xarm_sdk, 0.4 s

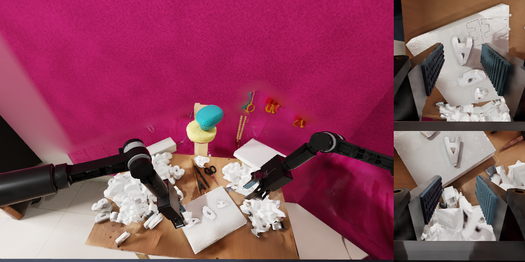R 498 -215 129, 3 44 -90, 100 -7 0, 40. L 405 48 108, 5 -26 -96, 98 19 0, 42. Base. Camera 107 0 838, 73 0 -68, 0 -100 1
right.set_servo_cartesian([498.1, -214.7, 128.9, -179.9, -26.3, 86.0])
right.set_gripper_position(406)
left.set_servo_cartesian([405.4, 48.1, 107.8, -179.8, 15.3, 101.2])
left.set_gripper_position(425)
base.move(0.0, 0.0, 0.0)

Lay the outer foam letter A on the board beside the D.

right.set_servo_cartesian([498.0, -214.6, 129.0, -179.9, -26.3, 86.0])
right.set_gripper_position(425)
left.set_servo_cartesian([402.6, 76.5, 142.9, -180.1, 15.3, 101.2])
left.set_gripper_position(435)
